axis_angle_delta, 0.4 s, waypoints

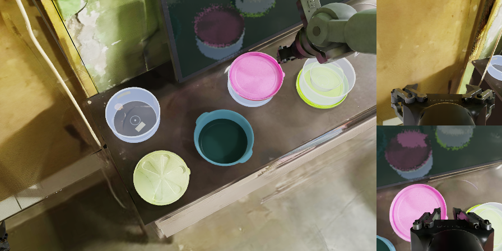R 525 -452 118, 34 -5 -94, -18 -98 -1, 25. L 419 346 228, 78 -21 -58, -26 -97 0, 102. Camera 108 32 1093, 34 -17 -92, -44 -90 0

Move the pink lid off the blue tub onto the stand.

right position: -0.3 0.0 -3.4; rotation: -0.25 0.90 0.36 0.3; gripper: 2.6
